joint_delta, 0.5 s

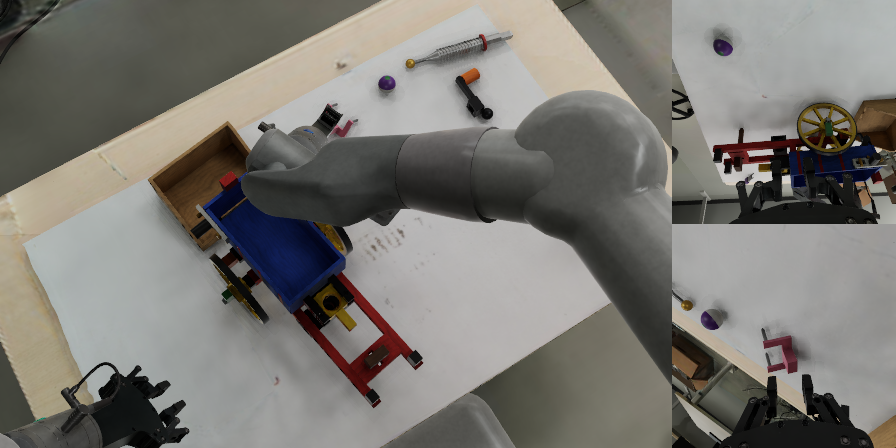R joints 79 2 -125 -45 -51 -42 50, 596 -159 54, 42 -41 -81, -26 80 -54, 24. L joints -110 69 129 -114 129 -26 42, 349 187 194, 8 -50 -86, 99 17 0, 21. Camera 189 64 1038, 27 -16 -95, -51 -86 0

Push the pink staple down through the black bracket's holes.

R489502522504481492506501 L500500500500500500500499
